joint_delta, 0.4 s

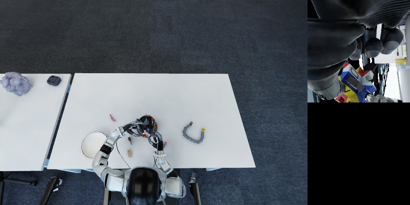R joints 10 -18 39 -20 2 -15 -30, 253 -3 228, 14 73 67, 87 -41 27, 29, tips -40 73 130, -38 115 129, -32 75 77, -47 78 73, -57 81 60. L joints -19 45 -28 8 -35 -22 -36, 282 55 212, -45 -89 1, 86 -43 26, 60, tips 9 62 135, 6 137 131, 14 81 76, 29 84 75, 42 84 66. Camera -6 -28 1121, 48 2 -88, 8 -100 2

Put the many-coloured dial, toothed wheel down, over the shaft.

R500500500500500500500471t500500500 L494503508522489490484505t500500500i500500500l500500500
